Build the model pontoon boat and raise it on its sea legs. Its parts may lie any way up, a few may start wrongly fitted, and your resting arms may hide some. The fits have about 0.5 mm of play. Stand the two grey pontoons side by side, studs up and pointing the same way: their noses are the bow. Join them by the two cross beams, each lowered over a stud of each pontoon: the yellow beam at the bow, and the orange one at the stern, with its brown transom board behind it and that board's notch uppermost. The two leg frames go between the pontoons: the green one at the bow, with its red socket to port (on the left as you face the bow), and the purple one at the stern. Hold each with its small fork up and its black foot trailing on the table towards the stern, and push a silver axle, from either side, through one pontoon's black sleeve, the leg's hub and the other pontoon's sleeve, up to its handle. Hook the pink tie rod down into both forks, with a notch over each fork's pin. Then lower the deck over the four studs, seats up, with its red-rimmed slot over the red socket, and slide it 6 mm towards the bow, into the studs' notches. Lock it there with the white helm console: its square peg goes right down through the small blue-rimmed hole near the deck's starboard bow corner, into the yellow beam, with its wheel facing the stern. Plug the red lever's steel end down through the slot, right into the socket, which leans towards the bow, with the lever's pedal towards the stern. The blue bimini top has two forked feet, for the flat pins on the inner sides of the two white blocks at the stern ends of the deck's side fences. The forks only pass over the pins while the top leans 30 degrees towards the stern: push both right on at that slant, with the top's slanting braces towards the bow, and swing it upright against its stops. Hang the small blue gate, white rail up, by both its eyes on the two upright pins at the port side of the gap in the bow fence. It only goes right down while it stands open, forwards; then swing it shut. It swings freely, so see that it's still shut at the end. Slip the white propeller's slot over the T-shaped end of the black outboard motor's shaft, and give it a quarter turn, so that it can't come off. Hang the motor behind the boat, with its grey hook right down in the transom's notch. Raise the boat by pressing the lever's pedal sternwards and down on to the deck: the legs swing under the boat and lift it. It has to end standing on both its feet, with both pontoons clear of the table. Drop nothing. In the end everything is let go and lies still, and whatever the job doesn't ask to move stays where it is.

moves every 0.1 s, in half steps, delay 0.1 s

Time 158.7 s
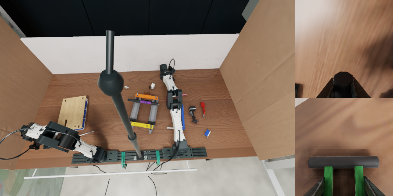C558 R551745452540577550580496440042 L353733308497600500468499595018

R456346456503492512490 L564456575502516500490
R458354456503494512490 L557482565500514500490
R462376458503494512490 L559500555498512496490
R473414475506496510490 L546508532496506494490
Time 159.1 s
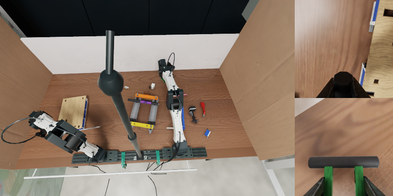C558 R545728443536581547583495444042 L362725321496600501481498598018

R477418475504496510490 L552508535496506494490
R480416463500496508490 L560510541496508494490
R478400461502496508490 L572510554496512494490
R479396483512498509490 L555510531496506494490
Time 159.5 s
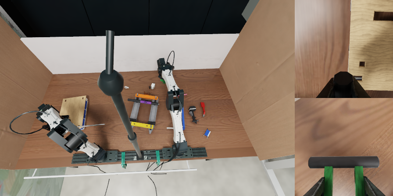C558 R542725436535585540584491447042 L369725330497600501489498599018

R469390476514496511490 L555512529496506494490
R462396460507494512490 L558512537496508494490
R455400442501492514490 L572512550496512494490
R464418458505494512490 L553510531496506494490
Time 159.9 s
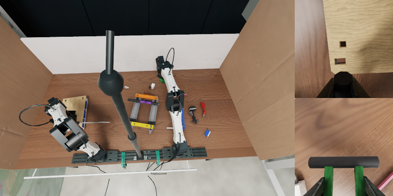C558 R538716431532587539586491449042 L377725338497600502498498600018

R462438452503496514490 L549518530496506494490
R461460436495494514490 L550524538496508494490
R454468424489492514490 L560530553494512494490
R461464444495494512490 L542528536494506494490
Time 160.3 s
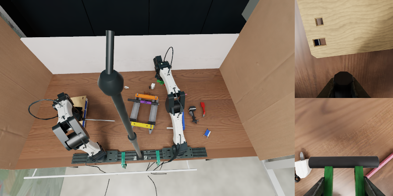C558 R533711422527589536588492453042 L386726345499600502506498600018

R459462444497496514490 L538534538494504496490
R459464434495496514490 L538540546498506498490
R454466420491494516490 L549550556496510498490
R463464442495494514490 L538540534494506496490
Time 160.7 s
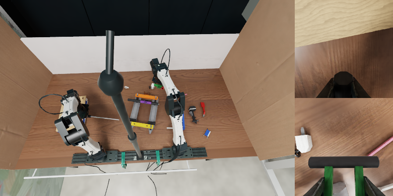C558 R526711412523593530590491458042 L392730353499600502513498599018

R463466442495494514490 L541534522494504496490
R461472434493496514490 L543530522496502498490
R454474418489494515490 L557536525496504498490
R461470440495496514490 L543534512494502498490
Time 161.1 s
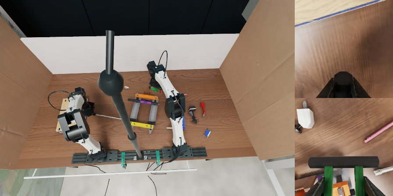C558 R520711403519595524592491462042 L399734359500600503518497598018

R463470440495496516490 L524528497492498496490
R461474432491496514490 L511524486490496496490
R454476416487494515490 L509524486490496496490
R461474438493496514490 L509524486490496498490
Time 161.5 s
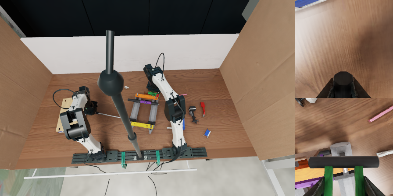C558 R514710393515597518594492467042 L402735361500600503520497598018

R463478438493496516490 L509522486492496498490
R463486432491496514490 L509522486492496498490
R454492418487494515490 L509522486492498496490
R463488438491496514490 L509522486492498496490
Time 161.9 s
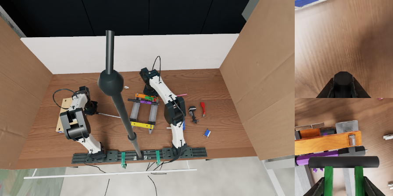C558 R508711383511599512596493472042 L402735361500600503519497598018

R465492440491498514490 L509522486492498496490
R467502434489498514490 L509522486490498498490
R458508422487496515490 L509522486490498498490
R465498444493498516490 L507522486492498498490
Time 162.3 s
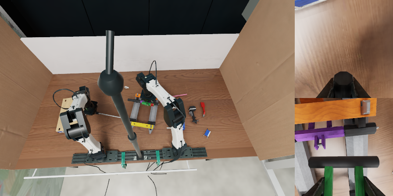C558 R502714373508600504597493476042 L402735361500600503519497598018

R463498444493498516490 L509522486492498498490
R465500444491498516490 L509522486492498496490
R461502436489496515490 L509522486492498496490
R463500442491498516490 L509522486492498498490
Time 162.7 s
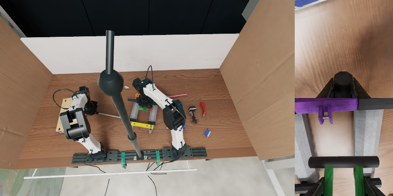C558 R497718365505600498598495480042 L402735361500600503519497598018

R476492463495500514490 L509522486490498498490
R483494473497502512490 L509522486490498498490
R487500479499502512490 L509522486492498498490
R489502477500502510490 L509522486492498496490
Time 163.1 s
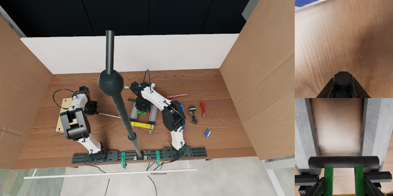C558 R494721359502600494598497482042 L402735361500600503519497598018

R489500477500502510490 L509522486492498496490
R491496482500502510490 L509522486492498496490
R491494484502502510490 L509522486490498498490
R491494486502502508490 L507522486490498498490
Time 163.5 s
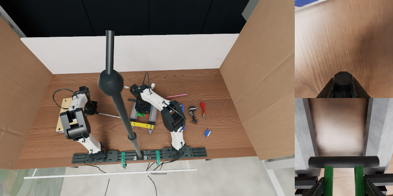C558 R493724357502600493598497483042 L402735361500600503519497598018

R491494484500502508490 L507520486492498498490
R491492486500502508490 L509518488494498498490
R492488490502502508490 L509518488494498498490
R494486492502502508490 L509516486492498498490
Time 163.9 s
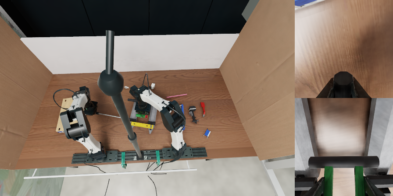C558 R492726356502600492599497483042 L402736361500600502519498598018

R494484492502502508490 L507516488492500498490
R494484492502502508490 L507516488494500498490
R494484492502502508490 L507516488494500498490
R494484492502502508490 L509516488494500498490
R494482492502502508490 L507516488494500498490
R494482494502502508490 L507516486492500498490
R494482494502502508490 L507516486492500498490
R494482494502502508490 L507516488494500498490
R494482494502502508490 L507516488494500498490
R494482494502502508490 L507516488492500498490
R496484494502502508490 L507516488492500498490
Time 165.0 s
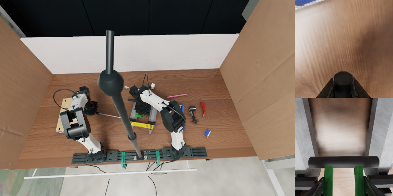C558 R492726356501600492599498483042 L402736361500600502518498598018

R496490496 L507516488494500498490
R498498496 L507516488494500498490
L507516488494500498490
L507516488494500498490
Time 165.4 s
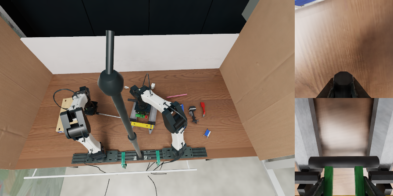C558 R492724355498600493598501482042 L402736361500600502518498598018

L507516488494500498490
L507516486494500498490
L507516488494500498490
L506512490494500498490
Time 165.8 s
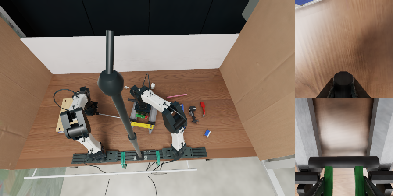C558 R492724355498600493598501482042 L402736361500600502518498598018

L506510492
L504510492
L504512492
L504512492
R500524498496498498490 L510508490498498498490
R500546496490496498490 L517504489
R500556490490498496490 L519504489
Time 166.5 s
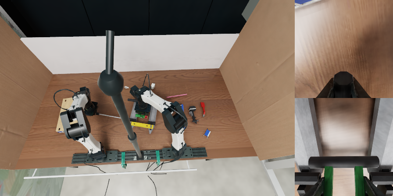C558 R491726355497600493598502482042 L403737360500600501518499598018

R499562488490500496490 L518502491
R503566488490500494490 L516502491502496498490
R503564488490500494490 L516502491
R505562488490500494490 L516498491
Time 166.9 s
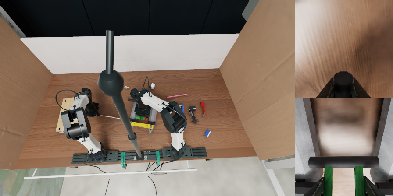C558 R491732354496600493598503482042 L404738359501600500518500598018

R505560488492500494490 L516496493
R507556488492500494490 L508494498
R507550488492500492490 L500492504
R507546488492500492490 L500492506
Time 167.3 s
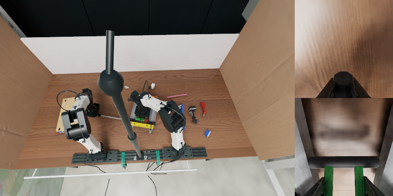C558 R491737354496600492598503483042 L406739358501600500517500598018

R504546490492500494490 L500492506
R506546490492502494490 L500492506
R508548490494502494490 L500492506
R513552489494502494490 L500492506
